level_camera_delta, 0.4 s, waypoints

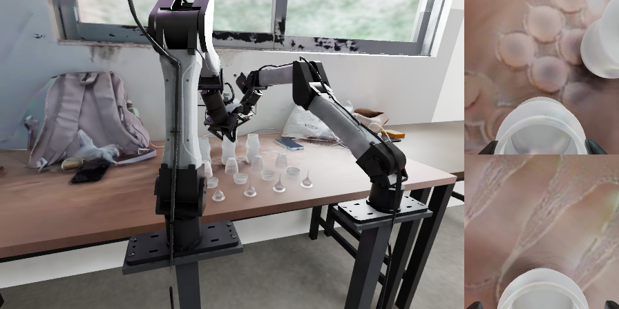R 1 228 989, -49 81 32, 55 0 83, 57. L -15 222 783, 27 86 42, 84 0 -54, 39. Camera 324, 0 34 94, 100 0 0

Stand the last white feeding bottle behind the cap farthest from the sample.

R500500500500500500472 L500493501502500500524
